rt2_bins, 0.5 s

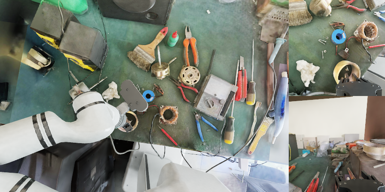R 421 -330 148, 93 24 -27, 25 -97 0, 64. L 150 275 68, -12 -15 -98, -58 -79 19, 18. Camera 235 240 692, 5 0 -100, 31 -95 2

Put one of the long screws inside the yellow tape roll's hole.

0 128 128 128 128 128 128 0 138 131 136 132 124 125 179
